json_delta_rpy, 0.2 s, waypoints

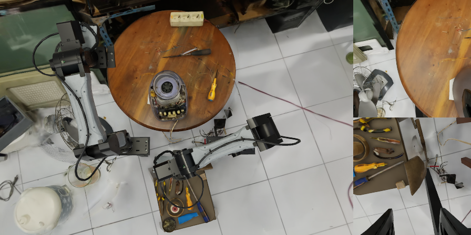R -83 -7 96, -2 6 -100, 100 2 -2, 44. L 284 272 306, 48 0 -88, 0 -100 0, 98. Camera -89 2 1104, 19 0 -98, -1 -100 0

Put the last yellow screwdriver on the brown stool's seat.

{"right": {"position": {"x": 77.1, "y": -29.7, "z": 37.3}, "rotation": {"roll": -0.9, "pitch": 0.1, "yaw": -26.6}, "grip": 0.44}, "left": {"position": {"x": 0.1, "y": -0.3, "z": 0.1}, "rotation": {"roll": 0.0, "pitch": -0.1, "yaw": -0.1}, "grip": 0.99}}
